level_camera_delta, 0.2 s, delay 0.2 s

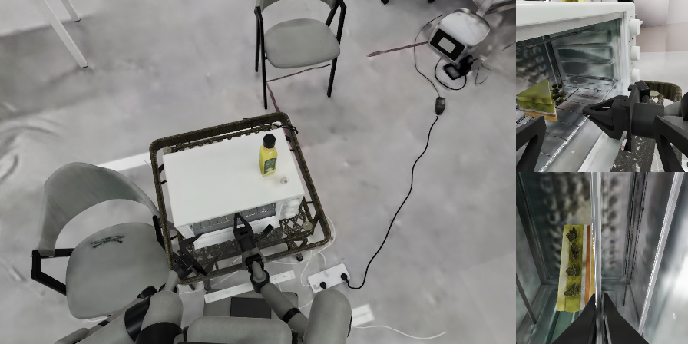R -71 1178 350, -34 -2 94, -1 100 2, 5. L -157 1092 224, 74 0 67, 67 14 -73, 89. Camera 1296, 0 91 41, 100 0 0

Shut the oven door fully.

R501501505499501500521 L500500500500500500501
